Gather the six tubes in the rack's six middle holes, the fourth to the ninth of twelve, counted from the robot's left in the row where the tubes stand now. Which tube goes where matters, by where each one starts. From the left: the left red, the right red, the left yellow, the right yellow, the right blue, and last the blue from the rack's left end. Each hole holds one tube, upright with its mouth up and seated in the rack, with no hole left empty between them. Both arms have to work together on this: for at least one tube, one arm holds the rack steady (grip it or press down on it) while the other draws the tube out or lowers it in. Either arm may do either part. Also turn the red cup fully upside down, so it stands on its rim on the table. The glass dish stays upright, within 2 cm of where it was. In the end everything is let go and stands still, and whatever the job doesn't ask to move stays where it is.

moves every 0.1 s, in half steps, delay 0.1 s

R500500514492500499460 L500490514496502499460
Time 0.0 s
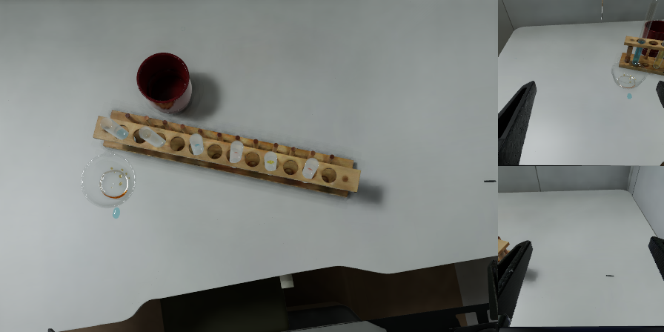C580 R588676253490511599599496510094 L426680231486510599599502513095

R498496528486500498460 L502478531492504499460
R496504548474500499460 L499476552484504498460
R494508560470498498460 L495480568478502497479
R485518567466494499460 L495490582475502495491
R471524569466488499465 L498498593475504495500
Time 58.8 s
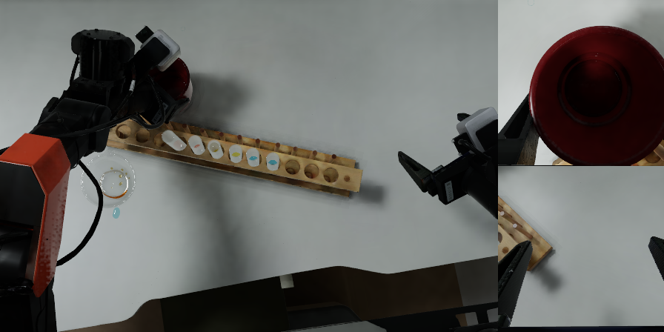C580 R562691295459563566585501552094 L468719323543579545573499432078

R455474516480510528500 L492416503487482476490
R439466520473514537500 L488376511488478468490
R424460526470516542500 L490360517489472462490
R420460528468516546500 L492364517487468460490
R418458527468514546500 L502398512482468455490
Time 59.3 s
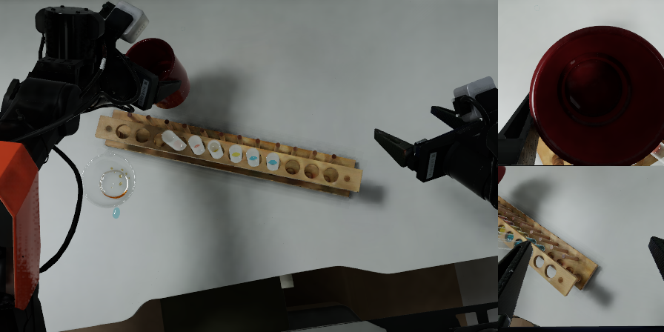C580 R552685299451562561587532538094 L466704323552575541580474447078

R420460528468516546500 L511424510478466451490
R420460528468516546500 L517450508475464448490
R420460528468516546500 L519460507475462446490
R420460528468516546500 L530462500475464446490
R418460527468516546500 L541462493473468448490
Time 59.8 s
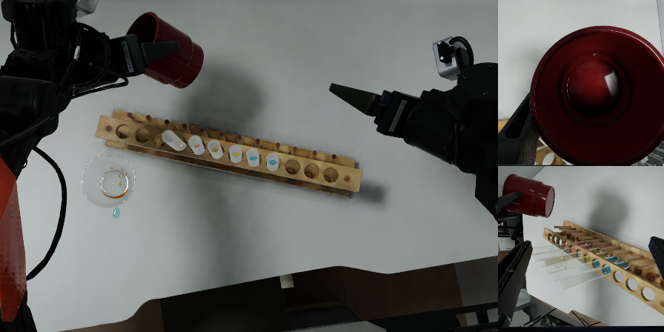C580 R532673306434553552565576505094 L470687326568556546567427490078

R419466529468516544500 L539458495475468446490
R419472531470514544500 L539456497477466446490
R423490534472514541500 L531460496477466448490
R426506537473512537500 L529462496476468450490
R430522537475512533500 L527466496481474459490
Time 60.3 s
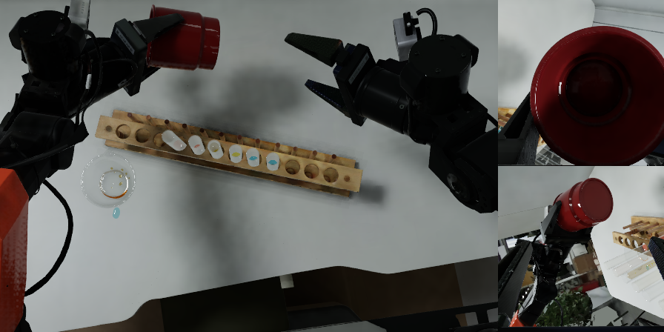C580 R513666313423539551530592474094 L476679327573536558522407529078

R434530540478512529500 L523470495486478466490
R450528530483508522500 L525472493491486477490
R463524523488506515500 L530476490494492483490
R482512514495504507500 L508486497499494492490
R491502505 L485494506502496498490
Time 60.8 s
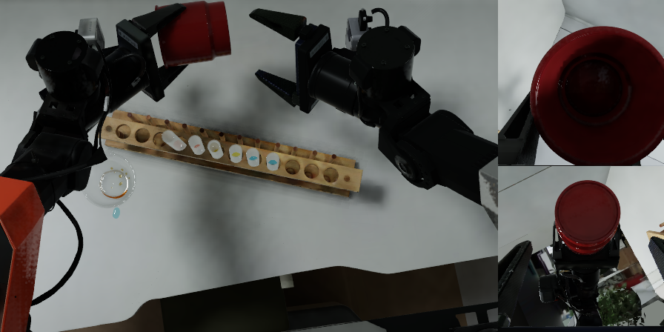C580 R502671320420532552509590458094 L481675327570527566495410543078

L481498506
L485498504
L498496500
L502496498
L502496498
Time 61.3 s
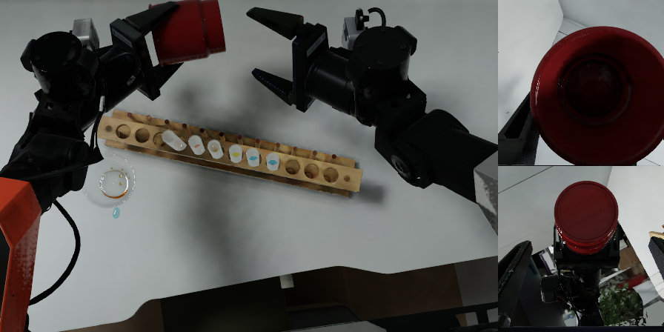C580 R501671321420531552508590458094 L478676328568527568494410543078

L502494498
L502494498
L502496498
R487504508 L500496498
R476508515 L500496500
R463518521
R456526524
R456526526
R456524526
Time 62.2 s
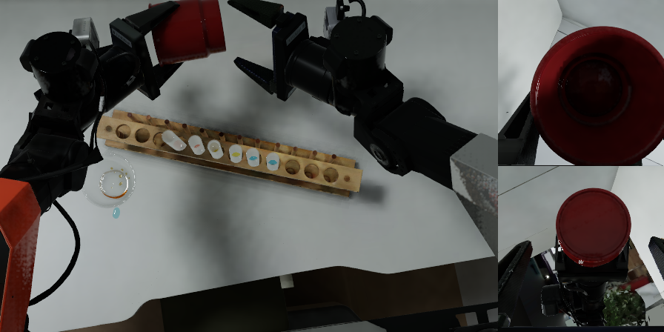C580 R494672325420529553507591459094 L478675328569527568493410542078

R465520521498498500492
R472518516498498500492
R485512510498500500463
R494508503498500500467
R498504500498500498480
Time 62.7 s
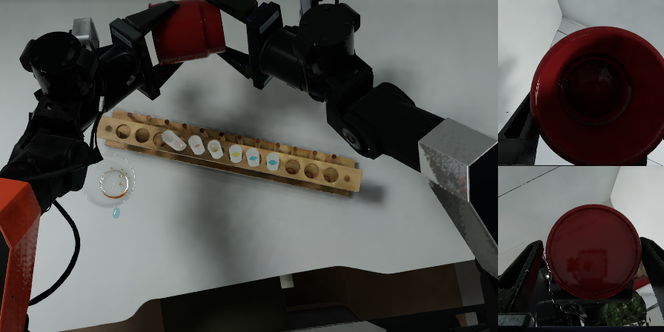C580 R488675329420529552506591459075 L478675328569527568493410542078

R500502500498500498486
R500502500500500500486
R500504500500500500486
R500504500
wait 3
L500500500500500500518
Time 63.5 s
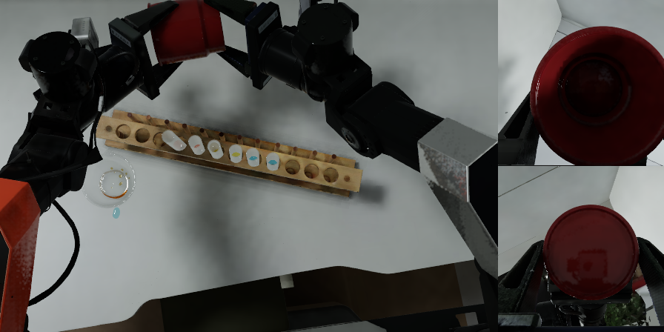C580 R487675329420530552507591458069 L478675328568527568493410542078

L500500500500500500518
L500500500500500500514
hold
R527490510 L486492486
R554488519502504500490 L471486472
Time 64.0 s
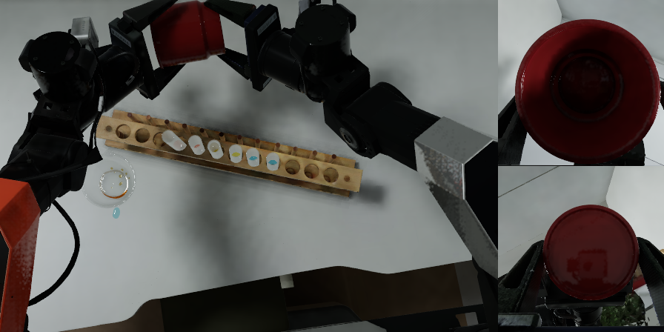C580 R487677329420532551508590457069 L478675327569526568494409542094

R578490523504504497490 L448476451
R584492519507500495490 L430468438504498503500
R567502511512494483490 L430470438512500516500
R551512509518490472490 L437472445518502529500
R544526506524482459490 L441478444523508541500
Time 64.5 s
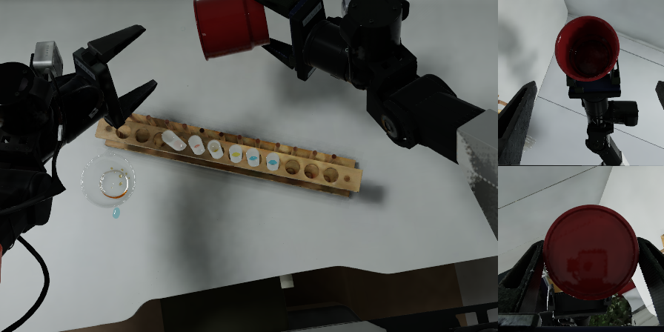C580 R502678333422534552514591461069 L469672317569528567499408539094

R543532508529478449490 L439482441526510550500
R547532512532476446490 L437480441529510554500
R551534513534476444490 L438478439529510556500
R551536513534476442490 L438480439529510554500
R551540511532478442490 L438480437529510554500
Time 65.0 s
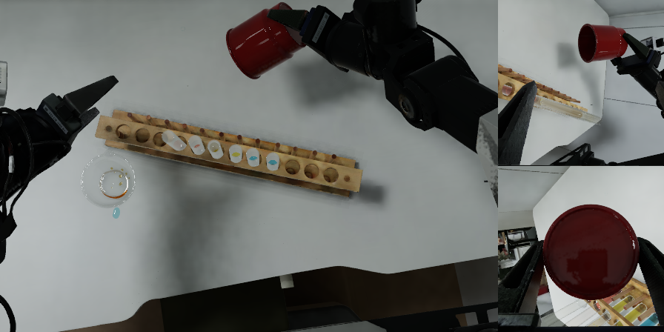C580 R514688334433557548563577496069 L454670302560543567549414512094

R549540511532476442490 L443484444526506548500
R549542511532476440490 L452484451523504541500
R540540505532476444490 L465486463516504530500
R529538498529474447490 L473488472511502520500
R527536498524478455490 L484496486505500509500
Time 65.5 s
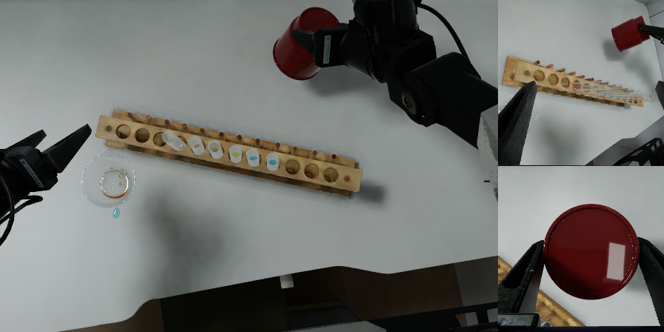C580 R526698336456570556590532531069 L444667291549549572577436492094

R524528499521482462490 L491504495
R520534501518488472490 L496508499
R516540500513490480490 L496508499
R506552499506494489490 L498506500
R504562499 L498506500
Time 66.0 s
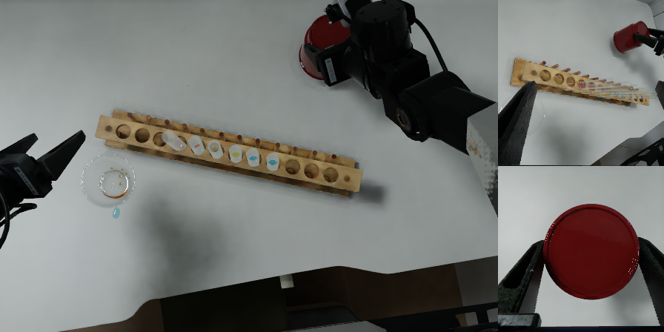C580 R531705337467570563589502545069 L443667290547549573578439491094

R502556498 L498506500
R502544498 L498506500
R500522498 L498504500
R500508500
R502504498
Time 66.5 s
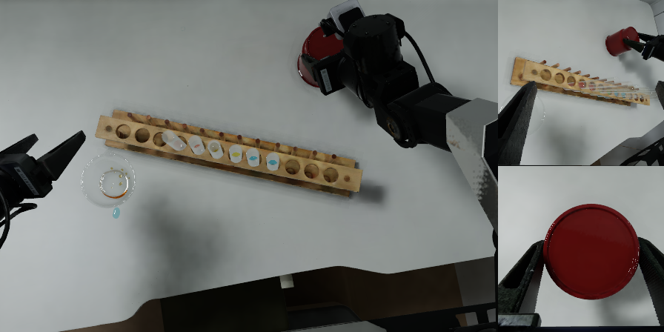C580 R531714337467571563589501545069 L443667290547549573578438491094

R502504498
R502504498
R502506498
R502504498
R500504498
R500504498
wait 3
R500502500500500500526
R500502500500500500526
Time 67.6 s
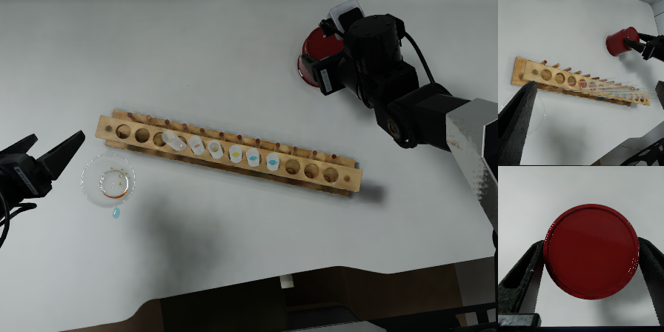C580 R531714336467571563589501546072 L443667290547549573578438491094

R500502500500500500520
hold
R500476498
R503458496
R520432489502502500500
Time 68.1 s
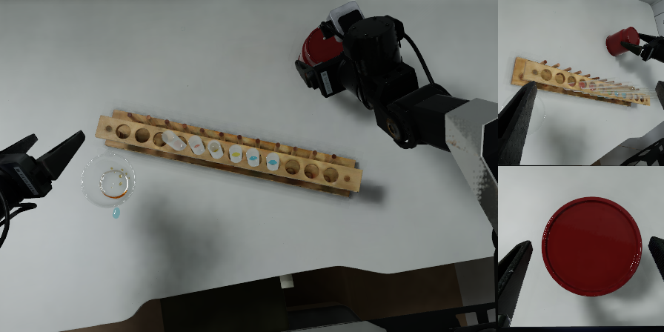C580 R531714335468572561589501546094 L443667290547549573578438491094

R536408485506504503500
R549408462506504503500
R560420444
R553438437
R548446442
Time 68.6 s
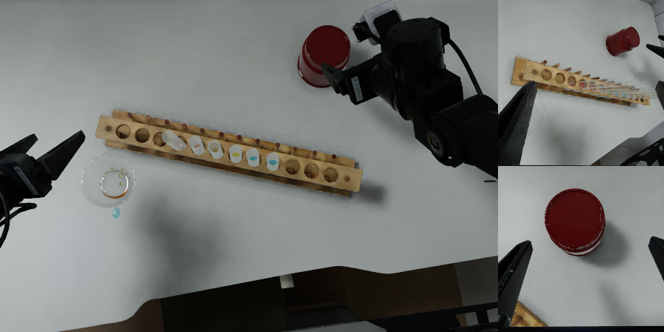C580 R540697327469571563590500544094 L443667290547550573578438491094

R540458459
R538468473502504500500
R510484483500500500500
R486498484498494500500
R483500492
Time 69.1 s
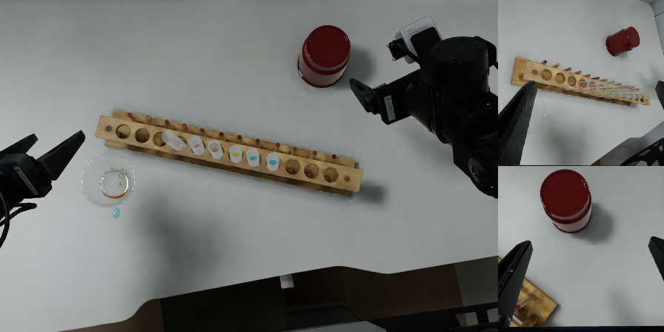C580 R547690319469571563590500544094 L443667290547550573578438491094

R490498497
R496498499
hold
hold
hold
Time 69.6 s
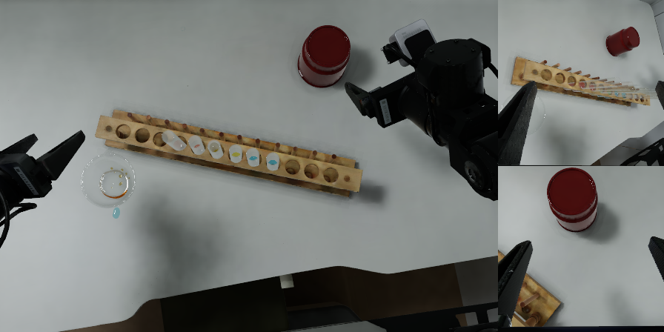C580 R546690319468571563589500545094 L443667290547550573578438491094

hold
hold
hold
hold
hold
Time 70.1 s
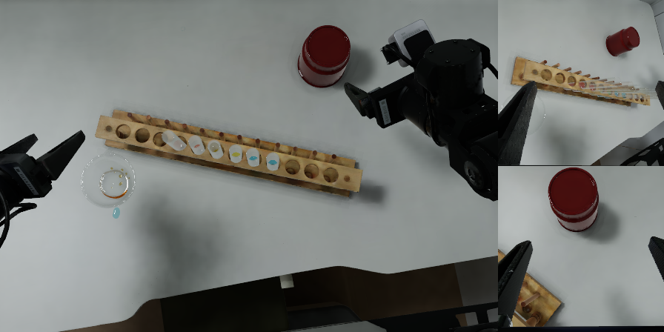C580 R546690318468571563589500545094 L443667290547550573578438491094

hold
hold
hold
hold
